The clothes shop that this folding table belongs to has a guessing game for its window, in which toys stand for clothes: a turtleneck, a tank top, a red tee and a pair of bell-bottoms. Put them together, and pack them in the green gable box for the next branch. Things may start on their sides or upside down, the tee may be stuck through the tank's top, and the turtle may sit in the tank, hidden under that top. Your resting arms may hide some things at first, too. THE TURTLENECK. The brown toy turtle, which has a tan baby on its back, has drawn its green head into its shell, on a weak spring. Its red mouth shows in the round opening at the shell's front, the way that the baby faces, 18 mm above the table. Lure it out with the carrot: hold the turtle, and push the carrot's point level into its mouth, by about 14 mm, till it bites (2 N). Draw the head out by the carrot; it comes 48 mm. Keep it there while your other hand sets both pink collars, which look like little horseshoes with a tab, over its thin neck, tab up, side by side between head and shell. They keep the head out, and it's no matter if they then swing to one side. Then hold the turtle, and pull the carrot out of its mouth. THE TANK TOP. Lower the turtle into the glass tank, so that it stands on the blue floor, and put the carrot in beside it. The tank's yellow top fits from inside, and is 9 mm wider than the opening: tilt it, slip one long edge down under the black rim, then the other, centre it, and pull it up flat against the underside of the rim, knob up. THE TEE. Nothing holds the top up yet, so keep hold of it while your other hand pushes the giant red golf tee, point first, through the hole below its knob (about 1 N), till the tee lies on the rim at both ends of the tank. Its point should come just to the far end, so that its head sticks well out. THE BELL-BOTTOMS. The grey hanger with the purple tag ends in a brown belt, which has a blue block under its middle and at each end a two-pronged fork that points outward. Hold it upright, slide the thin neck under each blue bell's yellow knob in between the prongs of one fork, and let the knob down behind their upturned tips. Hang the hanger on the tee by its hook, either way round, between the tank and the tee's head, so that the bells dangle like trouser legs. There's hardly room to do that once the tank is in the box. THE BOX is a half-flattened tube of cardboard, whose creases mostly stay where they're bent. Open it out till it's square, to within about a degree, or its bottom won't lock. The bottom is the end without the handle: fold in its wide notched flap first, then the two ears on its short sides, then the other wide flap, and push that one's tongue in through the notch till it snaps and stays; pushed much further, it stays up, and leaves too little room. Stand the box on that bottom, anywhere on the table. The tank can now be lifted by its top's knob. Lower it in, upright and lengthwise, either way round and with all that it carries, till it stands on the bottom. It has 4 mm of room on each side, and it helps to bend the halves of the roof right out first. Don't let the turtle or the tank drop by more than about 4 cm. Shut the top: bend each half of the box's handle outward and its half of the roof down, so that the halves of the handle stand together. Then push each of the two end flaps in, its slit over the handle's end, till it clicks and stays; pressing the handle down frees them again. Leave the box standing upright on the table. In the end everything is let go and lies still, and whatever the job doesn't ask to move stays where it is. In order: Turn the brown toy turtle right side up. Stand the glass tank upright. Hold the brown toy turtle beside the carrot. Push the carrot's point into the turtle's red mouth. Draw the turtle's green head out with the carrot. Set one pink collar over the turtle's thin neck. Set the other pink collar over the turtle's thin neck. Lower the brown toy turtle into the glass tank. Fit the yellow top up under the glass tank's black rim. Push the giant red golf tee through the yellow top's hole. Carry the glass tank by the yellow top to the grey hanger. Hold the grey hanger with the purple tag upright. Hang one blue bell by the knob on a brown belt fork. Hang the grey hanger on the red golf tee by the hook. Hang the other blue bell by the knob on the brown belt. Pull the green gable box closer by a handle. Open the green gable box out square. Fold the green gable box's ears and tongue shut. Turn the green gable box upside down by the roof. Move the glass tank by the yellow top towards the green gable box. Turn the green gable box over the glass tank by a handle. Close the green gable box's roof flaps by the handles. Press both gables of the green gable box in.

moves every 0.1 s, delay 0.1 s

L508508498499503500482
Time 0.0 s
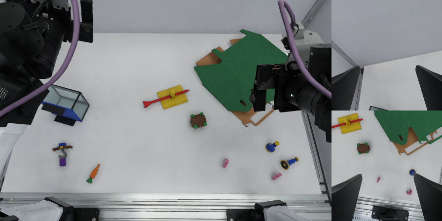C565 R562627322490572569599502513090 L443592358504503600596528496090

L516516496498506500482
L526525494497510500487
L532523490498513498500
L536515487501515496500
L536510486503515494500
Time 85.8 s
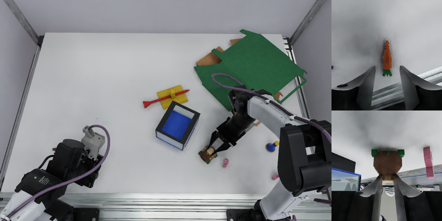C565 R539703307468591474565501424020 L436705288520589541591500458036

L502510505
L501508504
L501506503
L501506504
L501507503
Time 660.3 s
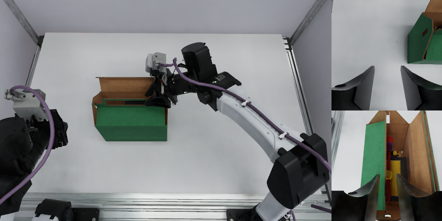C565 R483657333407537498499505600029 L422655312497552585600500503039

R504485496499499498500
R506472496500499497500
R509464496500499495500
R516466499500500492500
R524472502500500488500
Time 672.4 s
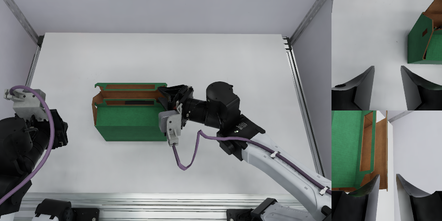C565 R493647331409523534500417556029 L422655312497552585600500503039

R499504505
R499501504
R499501504
R499501504
R499501504
R499501503
R499501503
R499501503
R499501503
R499501503
R499500502
R500499502
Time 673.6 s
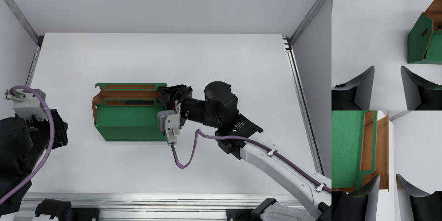C565 R493648332409524534499417556029 L422655312497552585600500503039

R500497501
R500496501
R497498503
R493500506
R489502510
R487501511
R490494509
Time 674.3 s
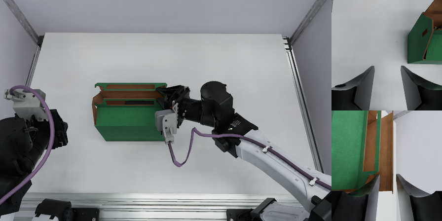C565 R491653334410527533497419558029 L422655312497552585600500503039

R491487509503500503500
R490486507503499503500
R488488507502499503500
R489490505502498502500
R489491503501498502500
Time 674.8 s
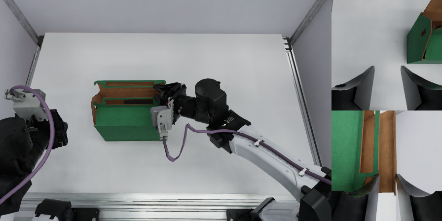C565 R490653338411526537499418557029 L422655312497552585600500503039

R488492502501497502500
R487493502501497502500
R488492502501497502500
R490491500501497502500
R492490498501497502500
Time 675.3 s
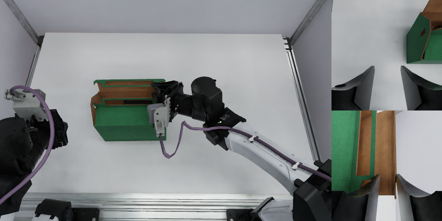C565 R488654339411526537499418557029 L422655312497552585600500503039

R493489497501497502500
R493489497501497502500
R493489497501497502471
R493489497501497502471
R494490497500498502481
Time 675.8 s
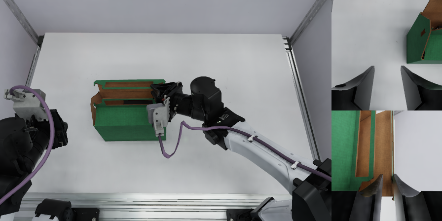C565 R487652340410523537500415553003 L422655312497552585600500503039

R495500494496497501500
R496500494496497501500
R496500494496497501500
R495500495496498501498
R495500494496497501498
R496500494496497501498
R496500495496498501498
R495500494496497501498
R496500495496498501498
R496500494496497501498
R496500494496497501498
R496500494496498501498
R495500494496498501498
R496500495496497501498
R496500495496497501498
R496500494496498501498
R496499495493497501498
R496498496489497501498
R496497497481497501498
R496495499476497501498
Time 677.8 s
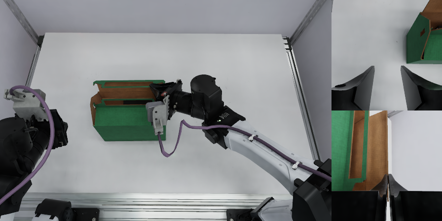C565 R487651340410525536500418557002 L422655312497552585600500503039

R497495499471497501498
R498495498469497502498
R499495497468497502498
R499495496467497502498
R499496494466497502498
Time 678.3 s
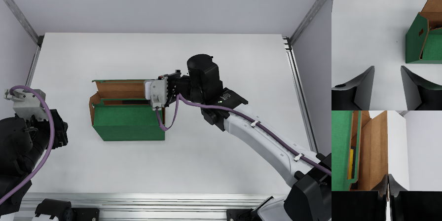C565 R486648344410536527500441581002 L422655312497552585600500503039

R499497493466498502498
R500499490465498503498
R500500489464498503498
R500502488463497503498
R500503486462497502498
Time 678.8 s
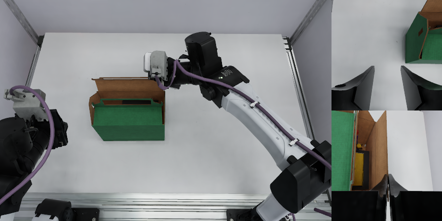C565 R486647346410541517502465594003 L422655312497552585600500503039

R500506483462497502498
R500509480461497502498
R500513475460496502498
R500517473461496502498
R500518473466496501498
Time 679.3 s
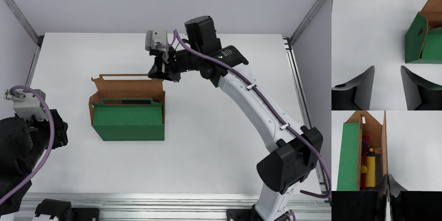C565 R486646347409541505502493600003 L422655312497552585600500503039

R500520474471497500498
R500522477475498499498
R500522482480498498498
R501522484482498498498
R501521485485498498498
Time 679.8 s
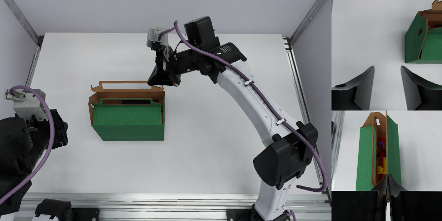C565 R486648342409540495501513599003 L422655312497552585600500503039

R501519487487499498498
R501517489489499498498
R502516490490499499520
R502514491491499499520
R501514491492499499517
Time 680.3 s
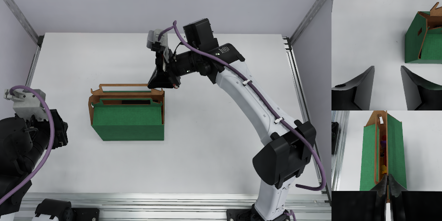C565 R486651341409541493501518598020 L422655312497552585600500503039

R501510492493499499500
R501508492494499499500
R501507493494499500500
R501507493494499500500
R501507493494499500500
R501507493494498500500
R501507493494498500500
R501506493495498500500
R501504493495499500500
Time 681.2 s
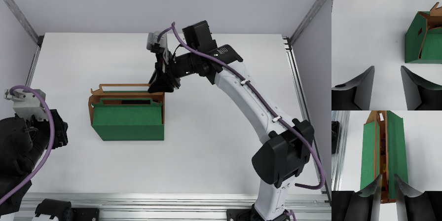C565 R486652341409541492501520598021 L422655312497552585600500503039

R501503492496499500500
R501503492496498500500
R501503492496498500500
R501501493496498500500
R501501493496499500500
